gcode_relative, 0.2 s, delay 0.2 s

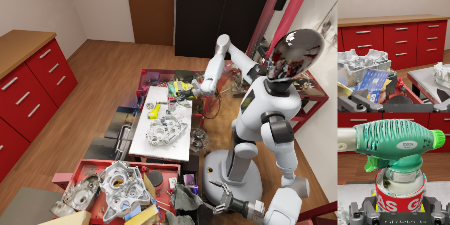R 546 -188 204, 86 -4 -51, -5 -100 0, 66. L 299 462 257, 89 -36 -27, -37 -93 -1, 102. Camera 435 730 1100, 9 -65 -75, -99 -14 0

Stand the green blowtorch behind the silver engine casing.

T1 G91 G1 X19.8 Y15.8 Z3.0 A0.2 B0.2 C4.9 S25.0
